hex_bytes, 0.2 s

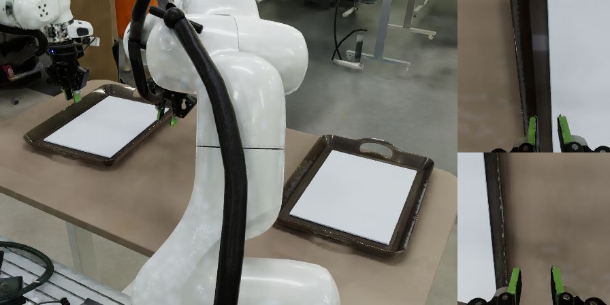R -154 622 1196, -20 96 19, 88 26 -39, 31. L -434 636 1351, 7 100 -2, 91 -7 -40, 20. Camera 704, 0 52 86, 100 0 0

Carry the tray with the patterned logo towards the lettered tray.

80A75C8688268027FA9DE83777A8137157F580EAA2
